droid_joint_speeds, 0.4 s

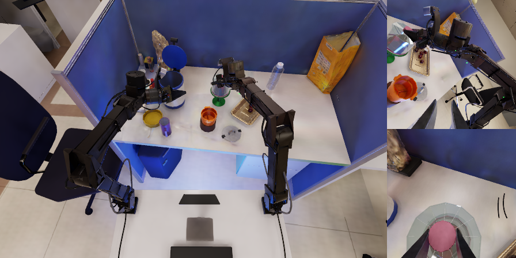R joints 17 119 104 -18 1 1, 574 -118 189, 77 25 -58, 30 -95 -1, 31. L joints -13 83 74 -11 52 -32, 359 67 317, 32 -92 -21, -52 -36 77, 20. Camera -172 12 916, 52 1 -85, 1 -100 -1

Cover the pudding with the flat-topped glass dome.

[0.00, 0.00, -0.05, 0.05, -0.01, 0.00, 0.44, 0.00, 0.00, 0.00, 0.00, 0.00, 0.00, 0.77]
